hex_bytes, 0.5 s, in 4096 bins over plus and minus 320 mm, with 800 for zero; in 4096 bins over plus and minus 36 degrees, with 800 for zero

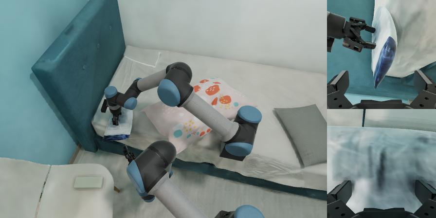R -315 1239 857, -1 100 1, 10 -1 100, 85. L -216 1205 601, -40 24 88, 37 92 -8, 85. Camera 1679, 0 80 61, 100 0 0

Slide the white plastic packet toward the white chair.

7D77B98008037FD8070017E383A87186888B87D000
